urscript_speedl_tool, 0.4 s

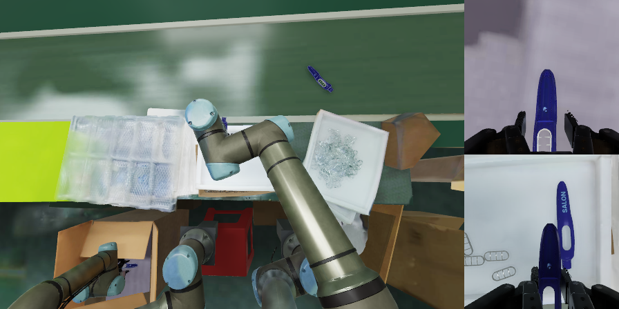R -109 733 147, 1 100 -1, -100 1 9, 28. L -732 1138 -517, 1 100 -9, 13 -9 -99, 49. Camera 894, -9 99 13, 100 9 0

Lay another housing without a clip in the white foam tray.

speedl(in_tool([0.136, -0.047, 0.121, -0.03, -0.01, -0.14]), a=5) # right
rq_move(255) # right
speedl(in_tool([0.000, 0.000, 0.000, 0.00, 0.00, 0.00]), a=5) # left
rq_move(110) # left
